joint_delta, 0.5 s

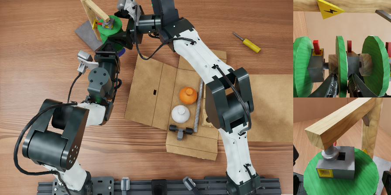R joints 26 134 114 -9 -52 -18, 492 132 207, 15 95 -27, 98 -18 -9, 94. L joints -17 105 34 70 -12 -92, 456 152 171, 100 -7 -2, 2 0 100, 9. Camera 20 2 890, 32 4 -95, -1 -100 -5

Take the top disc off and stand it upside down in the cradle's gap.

R521494496512559530501 L500500500500500500491
